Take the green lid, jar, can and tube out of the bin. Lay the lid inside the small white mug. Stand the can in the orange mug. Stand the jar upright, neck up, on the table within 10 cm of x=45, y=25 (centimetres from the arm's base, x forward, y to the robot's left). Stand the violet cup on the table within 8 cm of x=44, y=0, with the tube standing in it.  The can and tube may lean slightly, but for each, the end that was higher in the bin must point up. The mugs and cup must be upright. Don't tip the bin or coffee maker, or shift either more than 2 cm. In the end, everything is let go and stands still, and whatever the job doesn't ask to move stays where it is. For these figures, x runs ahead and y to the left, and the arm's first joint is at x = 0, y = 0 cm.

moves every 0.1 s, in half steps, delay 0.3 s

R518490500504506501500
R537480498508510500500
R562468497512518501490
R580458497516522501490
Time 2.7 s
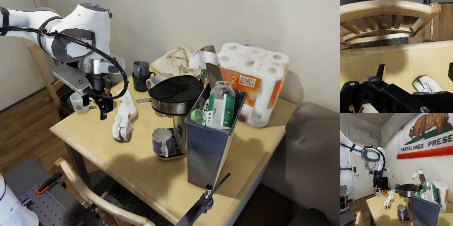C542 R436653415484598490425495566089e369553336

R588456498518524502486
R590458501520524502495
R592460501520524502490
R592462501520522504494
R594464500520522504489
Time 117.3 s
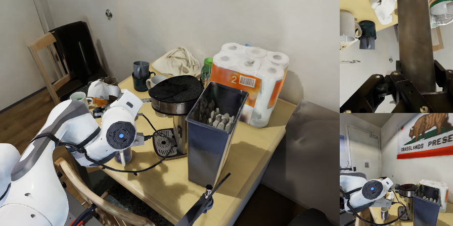C542 R448660434475548584403494475047e411610277

R502506511508494493490
R504500511508494493490
R504494511508496493490
R503490513508496493490
R503490513508496493490
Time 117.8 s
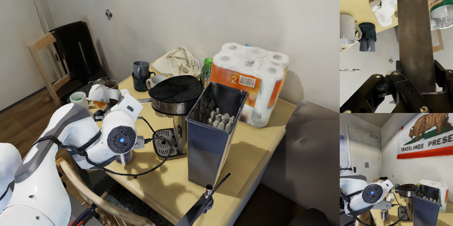C542 R448663434475548584403494475047e412611277

R504490511508494493490
R504490511507496495490
R504490509505496497490
R505490505
R505492503
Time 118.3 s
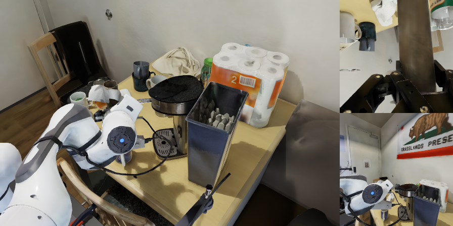C542 R448663435475548584404497474047e412611278

R504494501
hold
hold
R497502497
R497504497
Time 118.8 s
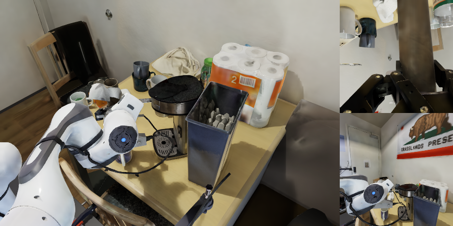C542 R449662436475546585404499473047e414613278

R497504497
hold
hold
hold
hold
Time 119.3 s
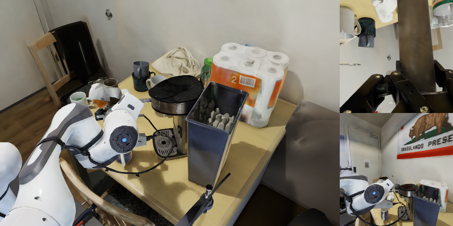C542 R448662436475546585404498472047e414614278

R502518498
R502534498
R505552497502502500490
R507562497503502503490
R511564498507502504490
R512562501509502504490
R514558501511504504490
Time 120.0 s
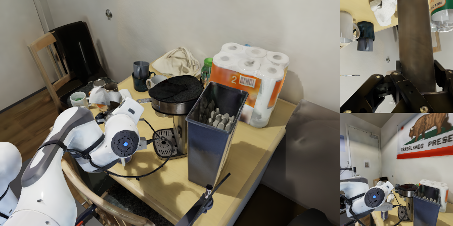C542 R448667435474547584404497472047e414615278

R516554503513504505490
R513534505512504502490
R515528505510504500490
R515524507508504500490
R515524505508504500490
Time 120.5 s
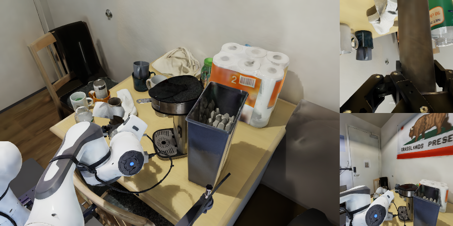C542 R448681433471543585405494471047e416621277

R513524505506504499490
R513520505506506499490
R513514507504506499490
R513512507504506499490
R515512507503506497490
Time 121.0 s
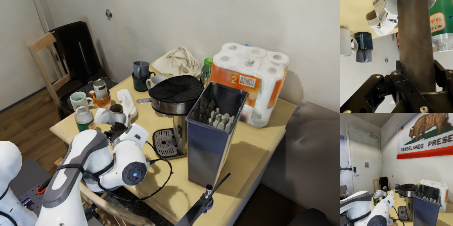C542 R449687433470540587405493470047e418626277

R515510505503506497490
R515508505503506497490
R515506505503506497490
R515502505503506497490
R515498505503506497490e505494505
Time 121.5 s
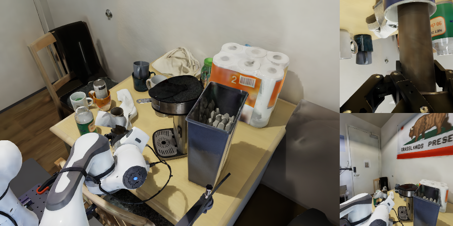C542 R449690433470540587405493470047e418629278

R513498505503506497490
R513498505502506498490
R510498502
R506498501
R504498501500502500523
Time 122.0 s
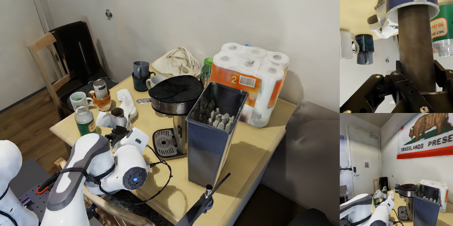C542 R449691433471539587404494471047e419629278

R500498498500500500523
R498500498500500500523
R498500498498498500517
R498500498498498500509
hold
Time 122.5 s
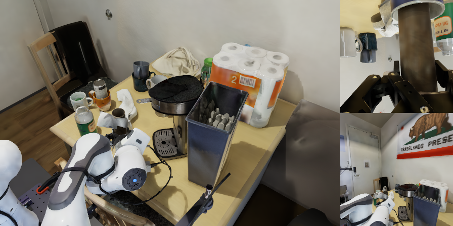C542 R451690434473538588404495473057e419629278

hold
hold
hold
hold
hold
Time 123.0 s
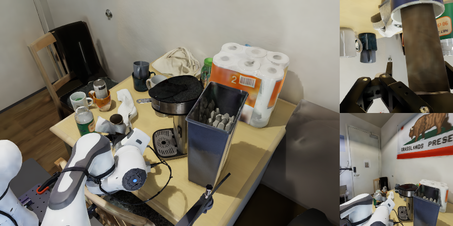C542 R451691434473539588404495473070e419629278

hold
hold
hold
hold
hold
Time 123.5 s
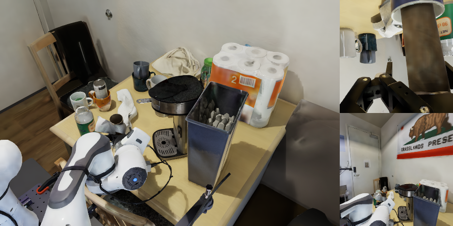C542 R451690433473539588404495472070e420628278

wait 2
R506500481
R512500464
R520498443
R524494427
R525482421
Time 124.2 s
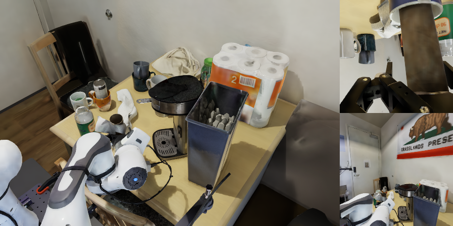C542 R450691433472539587404495471070e419628278

R523470423
R518448436502502498509
R513432448502502498509
R509422459502502498514
R504418464500502500506
